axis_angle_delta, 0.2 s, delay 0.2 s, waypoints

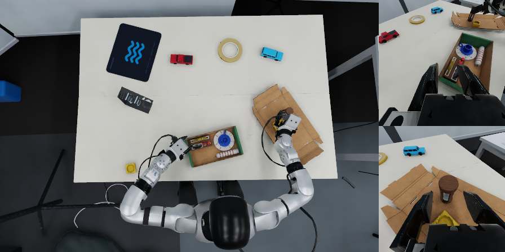R 383 -333 62, 79 -34 -51, -40 -92 -2, 58. L 280 113 119, 53 -66 -53, -78 -63 0, 36. Camera 224 109 1222, 11 0 -99, -4 -100 0

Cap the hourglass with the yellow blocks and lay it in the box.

right position: 1.0 -0.3 -0.3; rotation: -0.59 -0.33 0.73 1.0; gripper: 5.9
left position: 0.0 0.0 0.0; rotation: 0.29 -0.28 -0.92 0.2; gripper: 3.5
